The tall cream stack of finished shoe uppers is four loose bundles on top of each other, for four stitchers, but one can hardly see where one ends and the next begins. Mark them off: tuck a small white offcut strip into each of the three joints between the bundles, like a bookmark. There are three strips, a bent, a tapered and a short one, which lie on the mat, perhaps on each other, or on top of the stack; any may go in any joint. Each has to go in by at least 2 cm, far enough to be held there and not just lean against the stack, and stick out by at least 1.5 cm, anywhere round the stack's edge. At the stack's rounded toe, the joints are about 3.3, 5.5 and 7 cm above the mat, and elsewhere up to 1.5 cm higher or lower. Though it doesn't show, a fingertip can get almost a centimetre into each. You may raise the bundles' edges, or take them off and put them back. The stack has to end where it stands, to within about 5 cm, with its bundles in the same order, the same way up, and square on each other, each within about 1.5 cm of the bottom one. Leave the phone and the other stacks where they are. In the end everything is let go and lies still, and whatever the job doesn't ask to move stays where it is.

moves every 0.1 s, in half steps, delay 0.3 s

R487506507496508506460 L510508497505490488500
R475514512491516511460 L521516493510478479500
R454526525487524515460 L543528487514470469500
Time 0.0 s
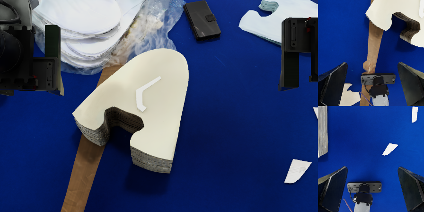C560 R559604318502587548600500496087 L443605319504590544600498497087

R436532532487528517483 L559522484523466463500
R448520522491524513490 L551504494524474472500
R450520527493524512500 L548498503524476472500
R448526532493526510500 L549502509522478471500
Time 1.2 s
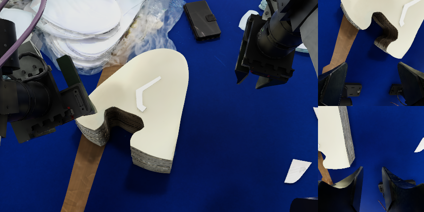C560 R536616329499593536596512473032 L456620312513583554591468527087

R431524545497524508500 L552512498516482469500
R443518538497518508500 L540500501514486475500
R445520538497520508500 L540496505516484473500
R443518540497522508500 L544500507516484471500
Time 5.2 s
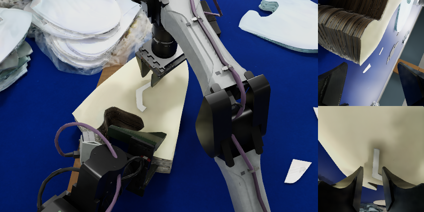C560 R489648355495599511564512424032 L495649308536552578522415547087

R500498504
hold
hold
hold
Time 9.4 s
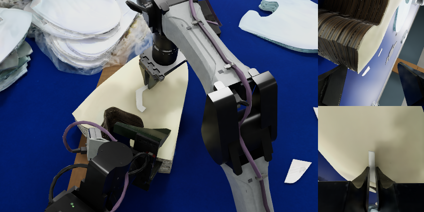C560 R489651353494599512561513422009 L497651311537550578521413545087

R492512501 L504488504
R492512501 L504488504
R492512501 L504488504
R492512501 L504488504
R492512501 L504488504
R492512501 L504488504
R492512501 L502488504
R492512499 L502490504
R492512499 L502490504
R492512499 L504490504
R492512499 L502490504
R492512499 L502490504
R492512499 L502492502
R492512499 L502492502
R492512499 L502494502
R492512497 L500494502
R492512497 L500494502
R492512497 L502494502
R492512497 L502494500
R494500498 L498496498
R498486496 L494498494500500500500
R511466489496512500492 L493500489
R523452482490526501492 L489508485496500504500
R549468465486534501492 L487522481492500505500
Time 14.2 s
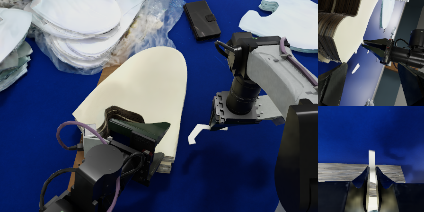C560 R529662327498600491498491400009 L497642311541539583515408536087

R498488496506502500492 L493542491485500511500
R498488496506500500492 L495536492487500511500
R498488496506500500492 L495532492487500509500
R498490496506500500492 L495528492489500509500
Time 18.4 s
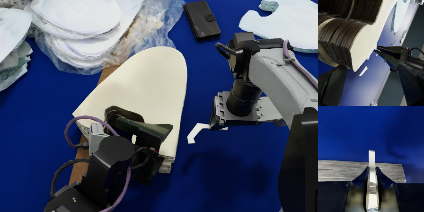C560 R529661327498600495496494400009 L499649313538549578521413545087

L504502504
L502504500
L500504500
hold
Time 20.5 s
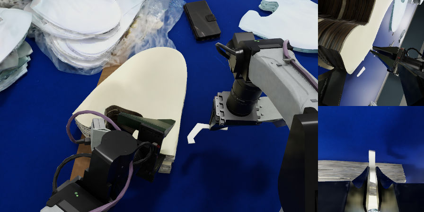C560 R529661327498600495496494400009 L500647315538549579520413544087

L498480498506498496500
L498482500506500496500
L498484500
L498490500
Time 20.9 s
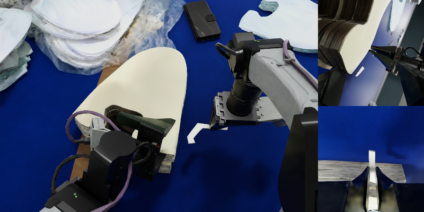C560 R529661327498600495496494400009 L500646315538547579520412543087

L500490498
L500490500
L498490500
L500492498
L500494498
hold
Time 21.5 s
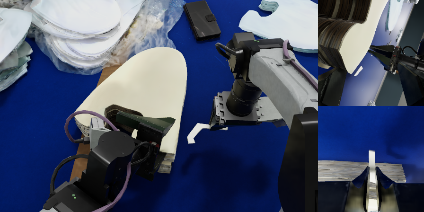C560 R529661327498600494496494400009 L500645315539546580519411542087

hold
hold
R490500501
R480500503
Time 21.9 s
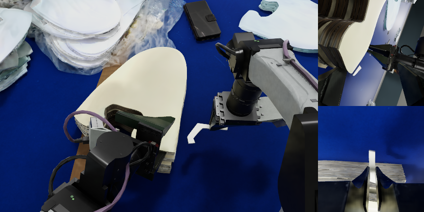C560 R529661327498600494496494400009 L500643315539544581518410541087

R468500504504500500492
R457498507
R453496509508502501492
R451494513510504501492
R451492513510504501492
R451492513512506501492
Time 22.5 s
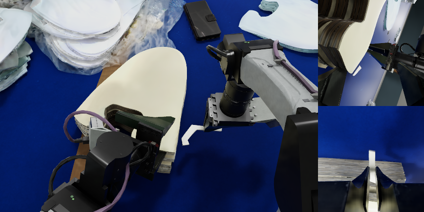C560 R525662326498600494498494400009 L500643315539544581518410541087

R457490513512506501492
R461488513512506503492
R469488512510506503492
R469488514512504503492
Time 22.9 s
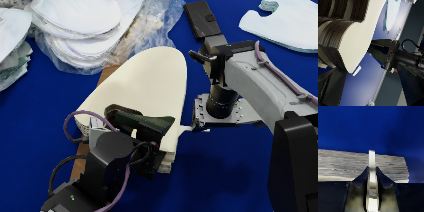C560 R517662326499600496498496400009 L500643315539544581518410541087

R475488514512502503492 L498508500498498502500
R481488515512502503492 L500514502496498504500
R485488515510502503492 L498518502494498504500
R485488515510502503492 L500524502492498505500
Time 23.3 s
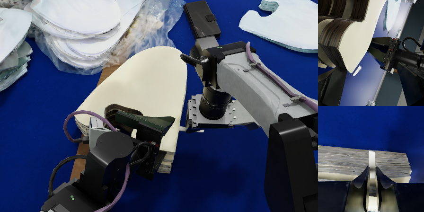C560 R514662326499600496496496400009 L500643315539544581518410541087

R487488515510500503492 L498528500492498505500
R487488515510500503492 L498528498489498507500
R487488515510500503492 L496528496489498507500
R489488513510500503492 L496532496487500507500
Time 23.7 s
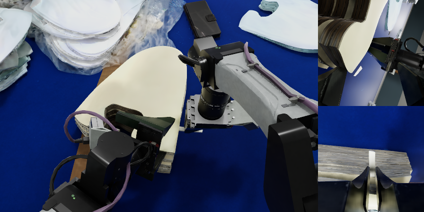C560 R514662326499600496496496400009 L500644315539545580519411541087

R495490512508502503492 L496528496490500505500
R499492508 L498522496492500505500
R504494504502502500514 L500518494494500504500
R504496500500500500514 L500518494494500504500
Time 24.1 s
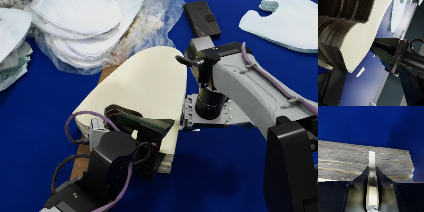C560 R512661327498600499496499400009 L499647315537548579520412544087

R504496500500500500512 L498518496494500504500
R504496496 L498518496494500504500
R504496496 L498518496494500504500
R504496496 L498514496494500504500
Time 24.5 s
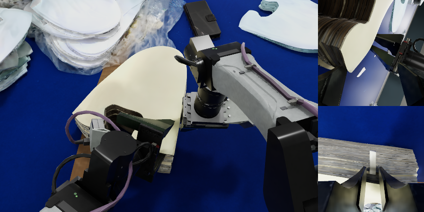C560 R511661328497600501496501400021 L499647315537549579521413544087

R502498496 L498512496
R502500496 L498508498
R500500494
R502500496
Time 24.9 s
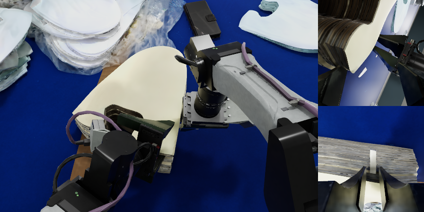C560 R511660328497600502496501400021 L499648314537550578521414545087

R502500496
R502500496
R500500496
R500500496
R500500496
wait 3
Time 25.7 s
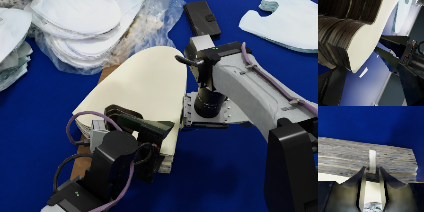C560 R511660328497600501496501400022 L499649314536551578522414546087

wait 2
R506488502504500502500 L497508492
R514476505508500503500 L493518485498500502500
R532470506508500503500 L489516483500500500500
R552468508508502501500 L487512481
R574474503 L487510481502500498500
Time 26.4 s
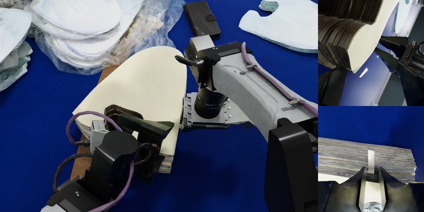C560 R512660327497600501497501400022 L499649314536552578522414547087

R584478498 L489504483504500496500
R567482495 L493500489506500496500
R551484494500480496520 L495494490508500495500
R537484493500462496520 L495492492509500493500
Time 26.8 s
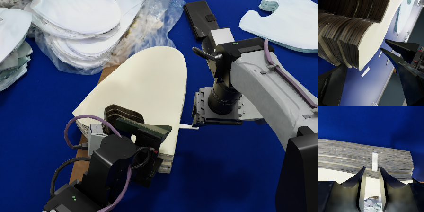C560 R518656328497600504495504400022 L498650312536552577522415547087

R552486500500452496512 L493492489511500493500
R572492505500448496500 L493490489511500493500
R584510508496446496500 L495496492511500493500
R588526510494444496500 L496500494511500493500
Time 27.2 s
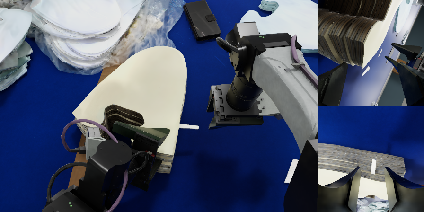C560 R528652328497600506504506400041 L497650311536551578521414546087

R566532507492454495500 L498502498511500493500
R566532509494454496500 L502494502515500491500
R569530513496452498500 L504482504519500487500
R563528514496460498500 L506476506519500487500
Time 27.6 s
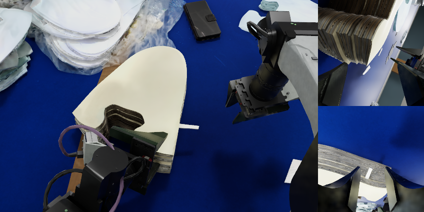C560 R541650330498600507526507404041 L495652309537550578521414546087

R571534515496458498500 L506474506521500485500
R573536515496454498500 L505472508523500486500
R563532514496460498500 L506474506521500485500
R569536515494460498500 L509470513517500489500
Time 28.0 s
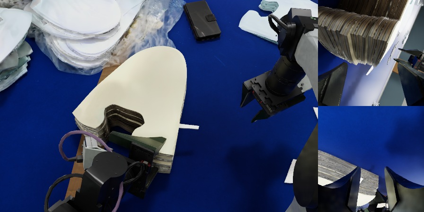C560 R550653332498600506544506411041 L495655308537550578521414546087

R573538515494456498500 L513466519515500491500
R565536515494462498500 L513468519513500491500
R573540511494460498500 L517466521513500491500
R577540511494456498500 L518460525513500491500
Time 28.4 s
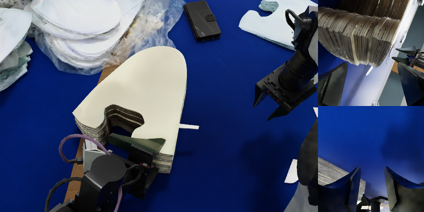C560 R559655334498600506559505419041 L494656308537548579520413544087

R565536511494462498500 L520452527515500489500
R571540511494460498500 L520450529515500489500
R576542509492458497500 L520452527515500489500
R565540511492464497500 L518452525517500489500
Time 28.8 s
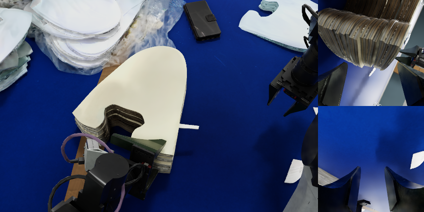C560 R571658338499600506575505434041 L495658308536552577522415547087

R574544507492462497500 L518452525517500489500
R576546505490458497500 L516452523517500489500
R566542507492464499500 L516452523517500489500
R572548507492462499500 L517452521517500489500
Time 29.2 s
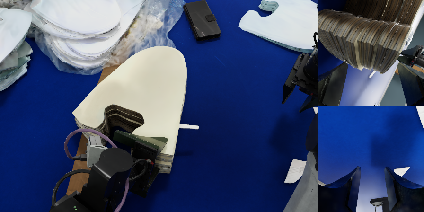C560 R581661341499600506586504448041 L496659309535554576523416549087

R568548505490460499500 L515456521517500489500
R564546506490464499500 L513456519517500489500
R556548504490466499500 L513456519517500489500
R546546499488468501500 L513458517515500489500
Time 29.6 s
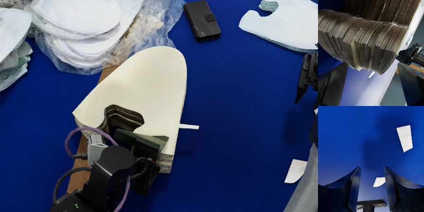C560 R590664344500600506593503463041 L496659310535555576523416549087

R540544499490472501500 L511464515513500491500
R534542496490476501500 L507474511511500493500
R527540492490480501500 L507476509511500493500
R522540496490480501500 L507476509509500493500
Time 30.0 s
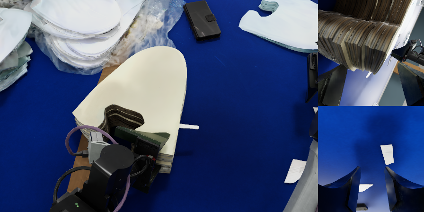C560 R599667347500600506598501481041 L497656311536552578522414547087

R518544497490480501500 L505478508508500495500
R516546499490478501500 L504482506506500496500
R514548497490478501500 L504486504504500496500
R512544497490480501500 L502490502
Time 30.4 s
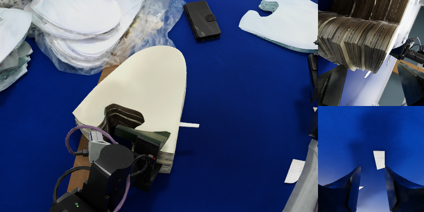C560 R602668348500600506600500491041 L497655311537550578521414546087

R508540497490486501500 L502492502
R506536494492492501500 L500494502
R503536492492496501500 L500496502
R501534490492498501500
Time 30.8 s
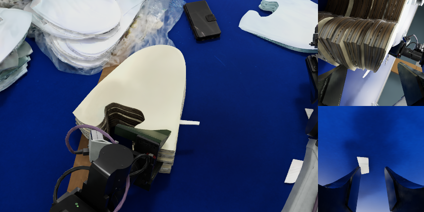C560 R604670350500600505600500502041 L497654312537548579520412544087

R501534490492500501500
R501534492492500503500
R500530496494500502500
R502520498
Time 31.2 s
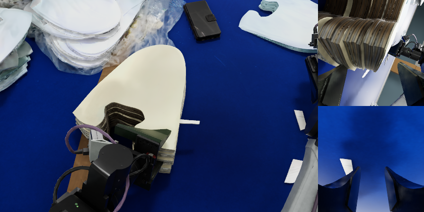C560 R605671350500600504600499505041 L498654312537548579520412544087

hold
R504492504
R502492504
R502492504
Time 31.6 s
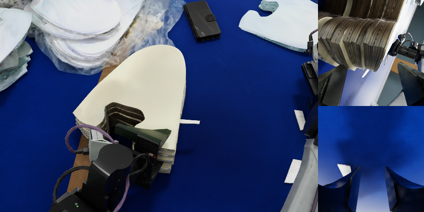C560 R604676348499600500600501505041 L498653312538548579520412544087

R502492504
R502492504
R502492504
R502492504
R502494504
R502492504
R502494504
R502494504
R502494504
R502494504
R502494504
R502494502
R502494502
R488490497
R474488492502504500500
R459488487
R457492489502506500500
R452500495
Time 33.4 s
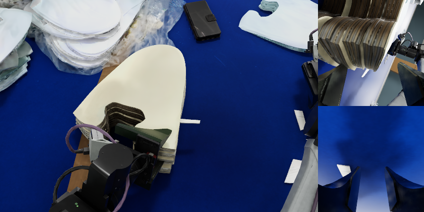C560 R604675348499600500600501505041 L498653312538548579519412543087

R456506499
R462508499
R474508500
R476506498502504500500
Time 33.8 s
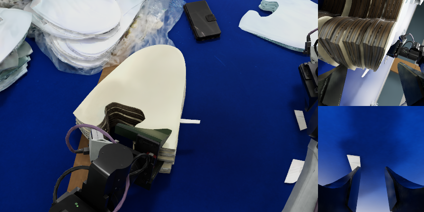C560 R599673345499600500600501504041 L498653312538548579519412543087

R476506494
R472506494500504500500
R470504496
R470506496
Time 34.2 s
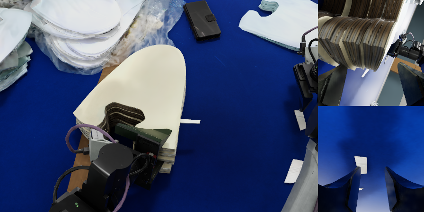C560 R596673345500600501600500503041 L498653312538548579519412543087

R474506496
R482506497
R486506497
R486506495
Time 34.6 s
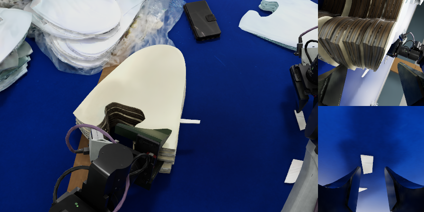C560 R594673344500600502600500502041 L498653312538548579519412543087

R486506495
R486504495
R488504495
R492502497
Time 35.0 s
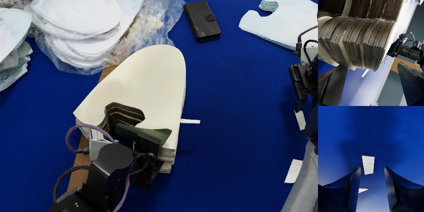C560 R593673344501600502600499502041 L498653312538548579519412543087

R496502498
hold
hold
R500506504
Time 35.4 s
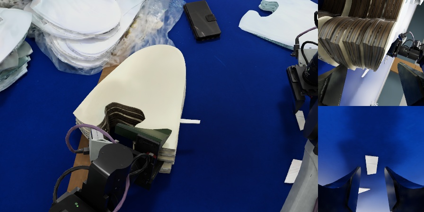C560 R592674344500600501600500501041 L498653312538548579519412543087

R499514510
R499514510
R499520510
R501526508
R502530506
R502536504
R500540500
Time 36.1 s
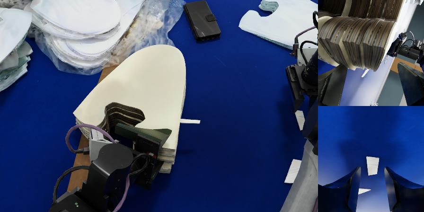C560 R591674344500600502600500501041 L498653312538548579519412543087

R498542498494502504500
R498542496494502504500
R498540496494500504500
R498540494494500504500
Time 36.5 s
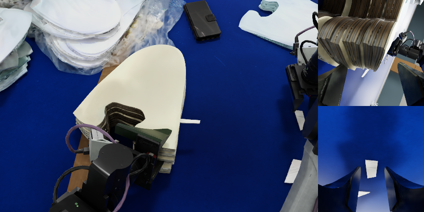C560 R592675346501600504600499501041 L498653312538548579519412543087

R498538494492500503500
R498536494492500503500
R498534494492500503500
R498534494492500503500
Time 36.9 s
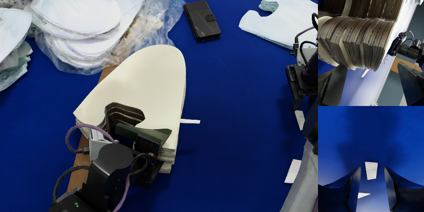C560 R592675346501600504600499501041 L498653312538548579519412543087

R498532496494500504500
R500522498
R500512500
R500512500
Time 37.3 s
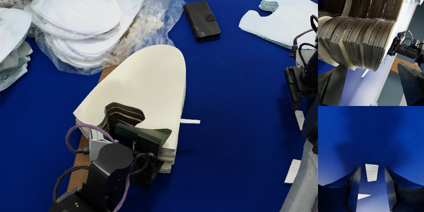C560 R592678345501600503600499501041 L498653312538548579519412543087

R500512500498500500460
R500512500498500500460
R500512500498500502478
R498512500498500502481
